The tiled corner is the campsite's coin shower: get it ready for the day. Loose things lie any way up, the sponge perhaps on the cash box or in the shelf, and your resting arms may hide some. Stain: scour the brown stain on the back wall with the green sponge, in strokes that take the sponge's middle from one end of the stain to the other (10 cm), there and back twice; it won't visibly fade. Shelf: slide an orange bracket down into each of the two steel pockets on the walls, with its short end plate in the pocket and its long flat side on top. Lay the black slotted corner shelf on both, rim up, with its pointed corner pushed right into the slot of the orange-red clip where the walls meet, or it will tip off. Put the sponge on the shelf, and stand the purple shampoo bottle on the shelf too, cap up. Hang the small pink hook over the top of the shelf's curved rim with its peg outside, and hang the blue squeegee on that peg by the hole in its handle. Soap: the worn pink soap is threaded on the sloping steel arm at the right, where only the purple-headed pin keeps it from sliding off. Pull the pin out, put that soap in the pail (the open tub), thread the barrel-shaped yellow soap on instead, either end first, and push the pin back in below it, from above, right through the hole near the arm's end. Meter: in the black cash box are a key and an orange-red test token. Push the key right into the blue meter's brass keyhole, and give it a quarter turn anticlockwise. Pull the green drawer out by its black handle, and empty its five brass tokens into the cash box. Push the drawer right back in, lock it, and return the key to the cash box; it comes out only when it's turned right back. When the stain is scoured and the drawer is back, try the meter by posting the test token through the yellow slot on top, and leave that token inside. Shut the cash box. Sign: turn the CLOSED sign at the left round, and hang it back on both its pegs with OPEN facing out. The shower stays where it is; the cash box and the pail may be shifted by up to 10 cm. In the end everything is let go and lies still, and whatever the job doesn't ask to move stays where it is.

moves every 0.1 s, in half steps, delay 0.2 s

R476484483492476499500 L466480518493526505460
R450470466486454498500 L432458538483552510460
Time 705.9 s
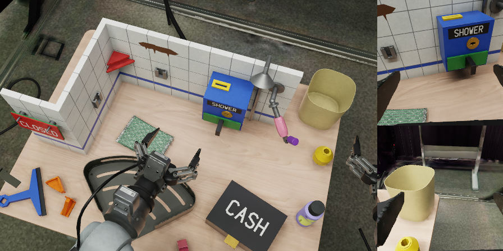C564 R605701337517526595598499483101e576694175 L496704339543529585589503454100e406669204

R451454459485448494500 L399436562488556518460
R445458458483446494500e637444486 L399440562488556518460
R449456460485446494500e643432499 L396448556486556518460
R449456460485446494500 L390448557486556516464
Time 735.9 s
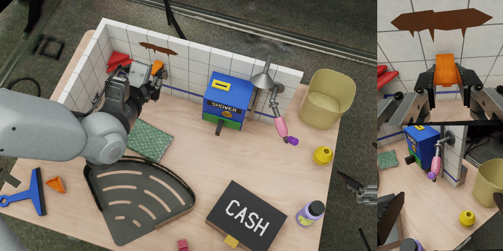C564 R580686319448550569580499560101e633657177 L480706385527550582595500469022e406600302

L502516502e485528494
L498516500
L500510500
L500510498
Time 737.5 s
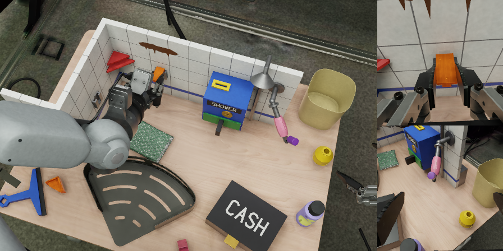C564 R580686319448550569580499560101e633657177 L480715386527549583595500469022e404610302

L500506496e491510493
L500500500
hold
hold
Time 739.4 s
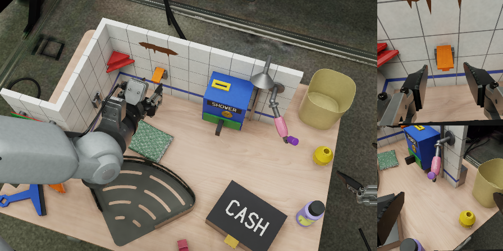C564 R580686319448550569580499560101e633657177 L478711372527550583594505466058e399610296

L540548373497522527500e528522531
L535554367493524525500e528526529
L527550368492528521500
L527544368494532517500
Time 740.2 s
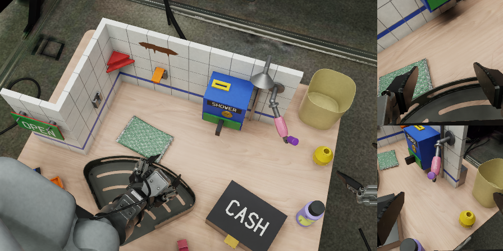C564 R580686319448550569580499560101e633657177 L489725324541560569569528434064e402613299

L404512435482538516500
L371510481475520531500e558352531
L363500518476508535500
L363502530472502539500
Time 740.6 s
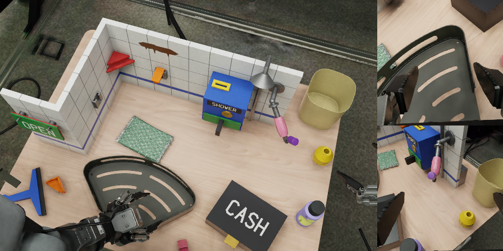C564 R580686319448550569580499560101e633657177 L475729303556573540539520410064e400594293

L369502537470496540500
L375498547472492537500e569416502
L375498549472490537500e549440492
L376496559472488537500
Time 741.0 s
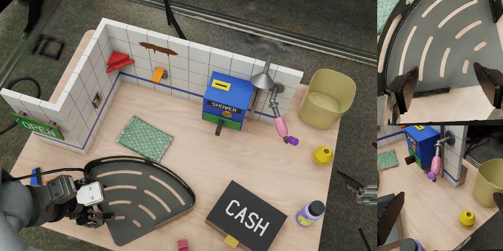C564 R580686319448550569580499560101e633657177 L450730308535591524537510408064e418573301

L378498561472488537500
L380500562472488537500
L430500540484494522500e516506512
L481500524499500506500e494502499
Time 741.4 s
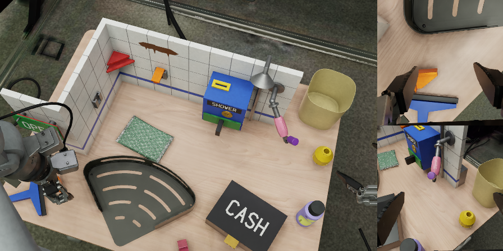C564 R580686319448550569580499560101e633657177 L421730317503600500546499411064e429566302

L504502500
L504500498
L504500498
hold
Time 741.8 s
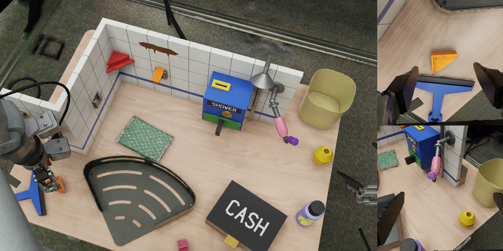C564 R580686319448550569580499560101e633657177 L418730321500600500546500411064e430567304

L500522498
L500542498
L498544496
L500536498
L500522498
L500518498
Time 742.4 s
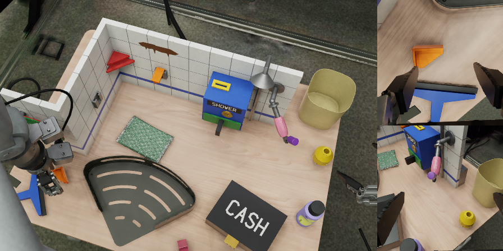C564 R580686319448550569580499560101e633657177 L418737320500600500546500411064e429572306

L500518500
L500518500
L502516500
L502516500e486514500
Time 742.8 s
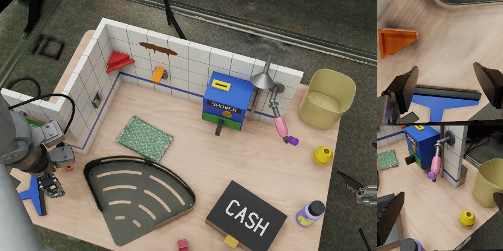C564 R580686319448550569580499560101e633657177 L418741320500600500546500411064e427576308

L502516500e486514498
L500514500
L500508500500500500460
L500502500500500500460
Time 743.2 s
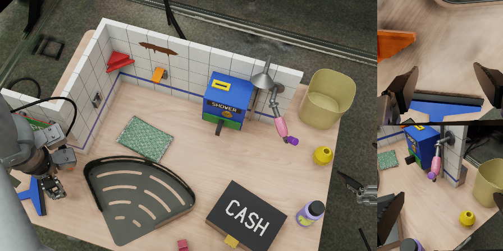C564 R580686319448550569580499560101e633657177 L418744320500600500546500411064e426578308

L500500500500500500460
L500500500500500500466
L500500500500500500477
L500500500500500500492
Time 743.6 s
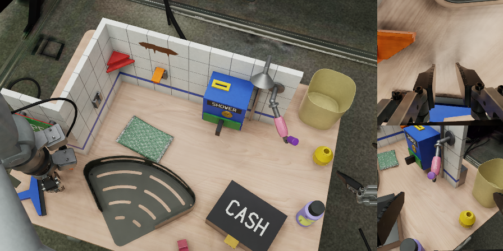C564 R580686319448550569580499560101e633657177 L418745320500600500546500411016e425579309

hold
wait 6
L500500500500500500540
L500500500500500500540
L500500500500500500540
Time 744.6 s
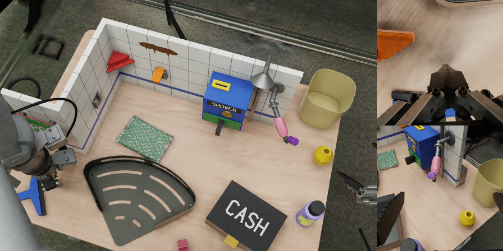C564 R580686319448550569580499560101e633657177 L418745320500600500546500411004e425579309

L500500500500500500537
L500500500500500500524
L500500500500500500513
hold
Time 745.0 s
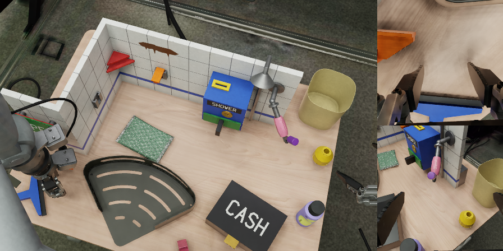C564 R580686319448550569580499560101e633657177 L418745320500600500546500411061e425579309

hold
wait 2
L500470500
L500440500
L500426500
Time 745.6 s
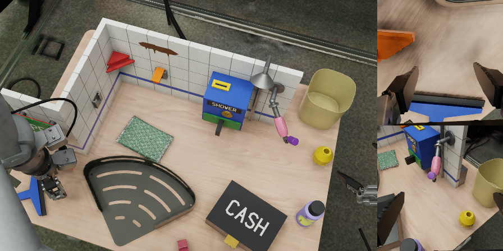C564 R580686319448550569580499560101e633657177 L418743320500600500546500411063e426576307

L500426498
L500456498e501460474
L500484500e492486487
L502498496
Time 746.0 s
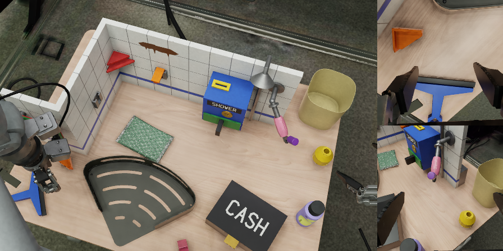C564 R580686319448550569580499560101e633657177 L418731321500600500546500411064e428567303

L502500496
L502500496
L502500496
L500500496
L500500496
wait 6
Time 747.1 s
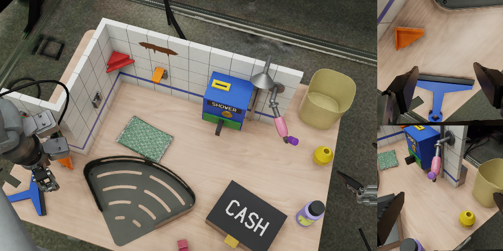C564 R580686319448550569580499560101e633657177 L418730321500600500546500411064e427566301

L503502506512476497490
L505504511521454493490
L505506505523448489493
L505504507525448489500
L505504507525446489500e428516452
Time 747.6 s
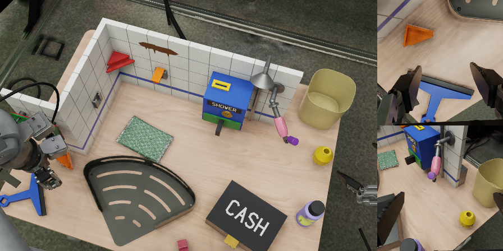C564 R580686319448550569580499560101e633657177 L418730323502599511564507424056e421566298

L509504507525448489500e428524452
L509504509525448489500
L507504507523448489500
L507504507523448489500
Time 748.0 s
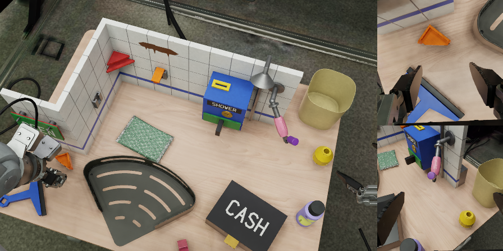C564 R580686319448550569580499560101e633657177 L418731326501595531589513456055e407570289

L507506509525448489500
L509506509525448489500
L511506509525446487500
L511504509525448487500e437600443
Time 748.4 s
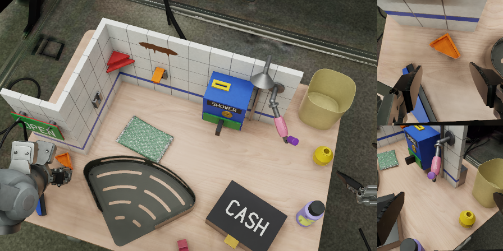C564 R580686319448550569580499560101e633657177 L418732328492588547599511496055e395581281

L509506507523448487500
L509502509513470492500
L509500505504492498500
hold
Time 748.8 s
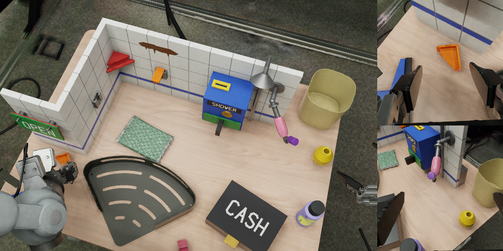C564 R580686319448550569580499560101e633657177 L419733330480580556595501532055e384599271

hold
hold
hold
L498520514
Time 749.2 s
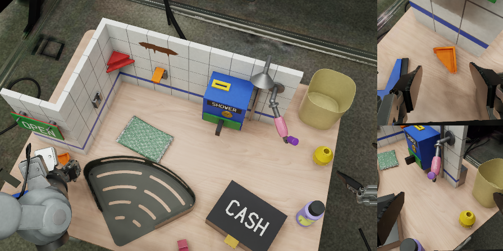C564 R580686319448550569580499560101e633657177 L420733330479580557594500534055e382603269

L495536525
L489530525
L489522523
L492520521
L492518519
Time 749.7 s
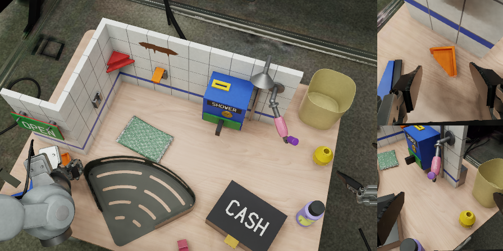C564 R580686319448550569580499560101e633657177 L420738333479580556594501534055e380612263

L492514515
L492510515
L493510513
L495510513
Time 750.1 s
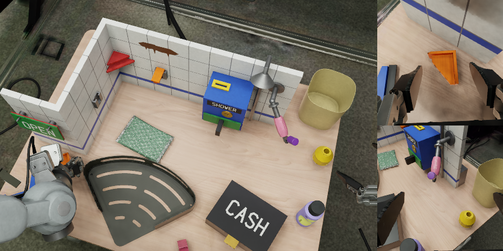C564 R580686319448550569580499560101e633657177 L419742336479580556594501534055e379620259

L495510513
L495510511
L495506507500500498460
L496502502500500498460
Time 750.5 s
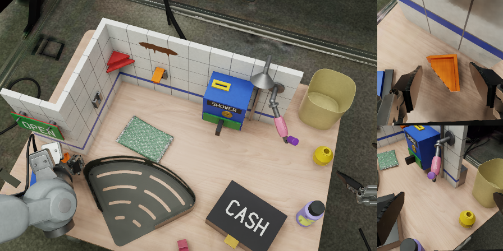C564 R580686319448550569580499560101e633657177 L418744338479580556594501534055e379624257

L496500502500500502460
L498500502500500500470
L498500502502500500471
L496500500500500500470
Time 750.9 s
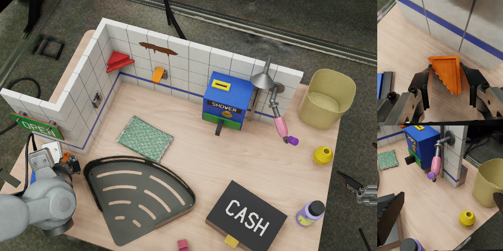C564 R580686319448550569580499560101e633657177 L418745339480580556594500534030e379624257

hold
hold
hold
hold
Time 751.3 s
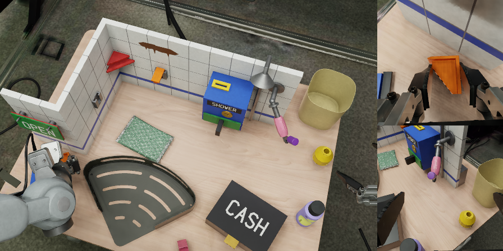C564 R580686319448550569580499560101e633657177 L418745339480580556594500534031e379622258

L506476485
L514452468502502500490
L539434471507524491490
L556430475510544483490
L550434480514554484490
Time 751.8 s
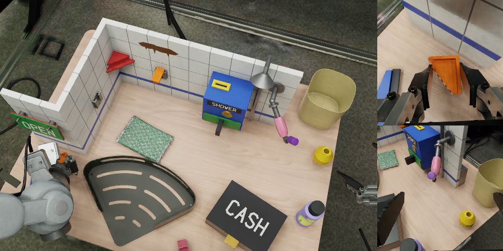C564 R580686319448550569580499560101e633657177 L422736336487578561596494529031e382608266

L546442481514556482490e532414514
L543442485516556482490e512442484
L535438492520556482490
L532442484520556486490
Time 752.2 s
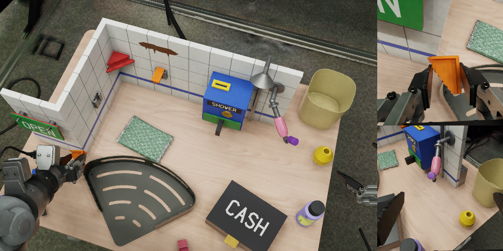C564 R580686319448550569580499560101e633657177 L434724334521571567597480490031e390586277

L528448479521556490490
L530452466523558489490e472506449
L526454461525556491490e459518426
L519460456526554495490
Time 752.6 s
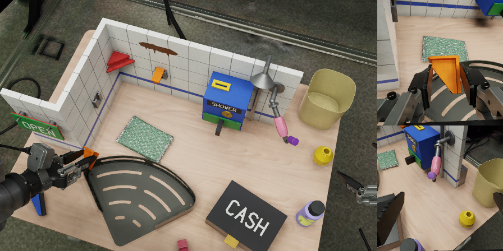C564 R580686319448550569580499560101e633657177 L445711328558557558580473446031e391581274

L517464454528556497490
L513476452529556503490
L509486457529554507490
L503498459529554511490
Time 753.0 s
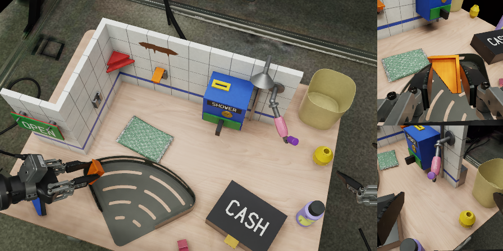C564 R580686319448550569580499560101e633657177 L451704314583546532543486411031e383586259

L499510460530554517490
L492522467531550523490
L489528471531548525490e491520471
L486532482532544531490
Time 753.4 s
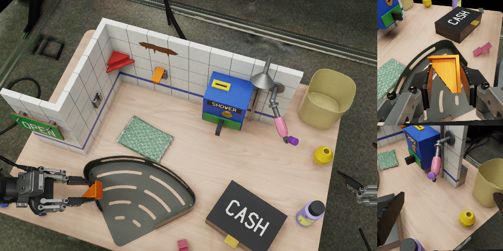C564 R580686319448550569580499560101e633657177 L450706304585551509508506400031e379591250

L483534490532540535490
L482532498533536538490
L478534505533534542490
L479532510535530542490
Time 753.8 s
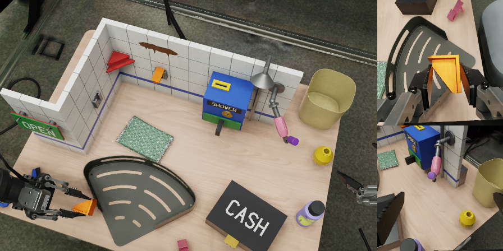C564 R580686319448550569580499560101e633657177 L444716299566575497467525409031e378592245

L479534512535526544490
L479532512534524546490
L483528512534522546490
L485526514536516546490
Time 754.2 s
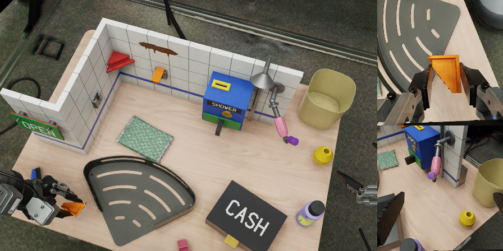C564 R580686319448550569580499560101e633657177 L436724302539592506443529423031e378591241

L487526510536514546490
L491524507535512544490e500516550
L491526505535510544490e498540573
L488526501536508546490
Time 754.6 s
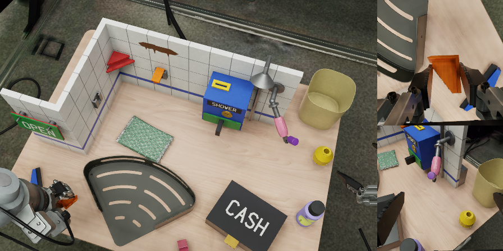C564 R580686319448550569580499560101e633657177 L428729308504595531425524438030e379592244

L488528501536506546490
L490528499518510534490
L498520496504506514490
L496504502
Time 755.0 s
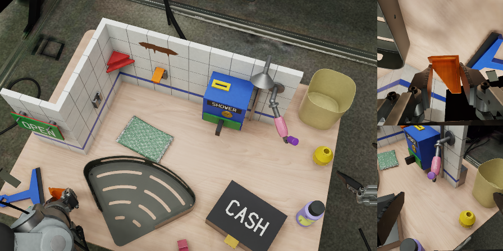C564 R580686319448550569580499560101e633657177 L423733312476580556415511448030e379605258

hold
hold
hold
hold
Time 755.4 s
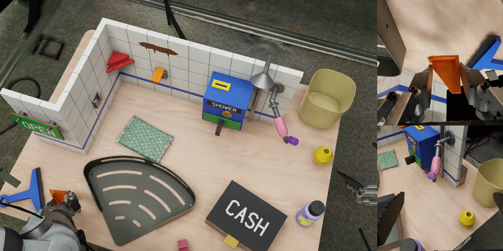C564 R580686319448550569580499560101e633657177 L423735312474578557414508450030e379609261

hold
hold
hold
hold
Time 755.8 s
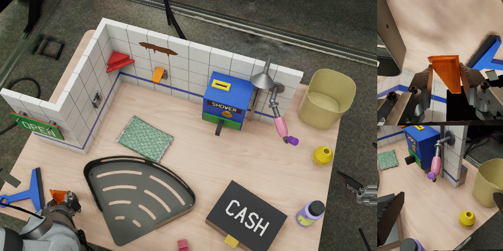C564 R580686319448550569580499560101e633657177 L423735312474578557414508450030e379610261

hold
hold
L495460474504504504490
L488420447507508507490
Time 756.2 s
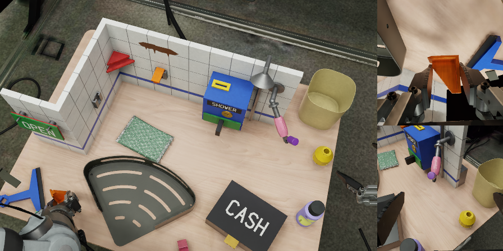C564 R580686319448550569580499560101e633657177 L423735312474578557414508450030e379609259

L487416437513506511490
L488426449520504516490
L497500494520496514490
L510572535515490510490e501670472
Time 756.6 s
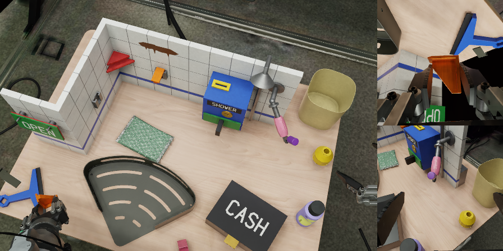C564 R580686319448550569580499560101e633657177 L419719305471570566411505455031e377604247

L515604573513494511490e517708440
L522626582511494509490e543736402
L532630569506496503490e558720397
L540624548e566682412
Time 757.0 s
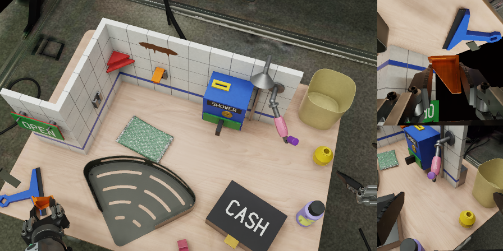C564 R580686319448550569580499560101e633657177 L416726307463562569413502451030e377621234

L523562522
L499512506
L501498506
L502498504
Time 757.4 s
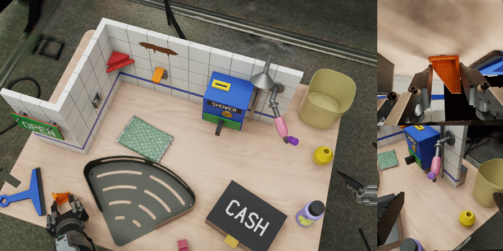C564 R580686319448550569580499560101e633657177 L420744313462561569413502450030e385648220

L502498504
L502498504
L502498504
L502498504
L502498504
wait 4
L500502500
L500506500
L498508498e523522453
L498508496e531528438
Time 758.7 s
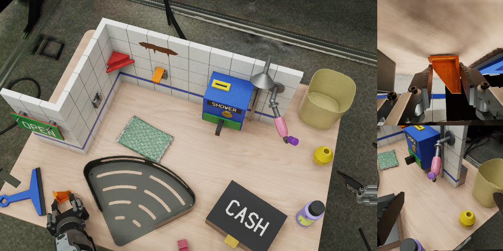C564 R580686319448550569580499560101e633657177 L421743314462560570413503451030e386649218

L491508493
L493510495
L495512495e527522459
L500500500500500500490
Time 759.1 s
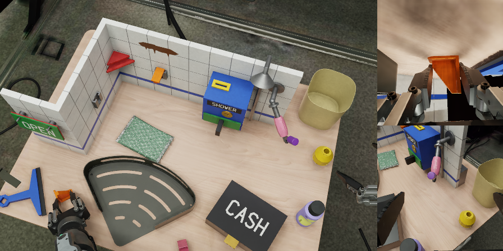C564 R580686319448550569580499560101e633657177 L421744315462560571413503451030e389652212

L500500500500500500490
hold
hold
hold
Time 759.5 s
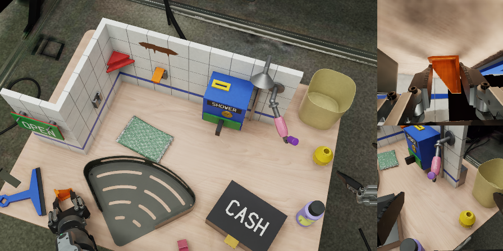C564 R580686319448550569580499560101e633657177 L421744316463559571413503452030e392654208

Le491494513
L500502498500500500522
L500502498500500500522e505504491
L500502498500498500519e509506487
L498500498500498500506
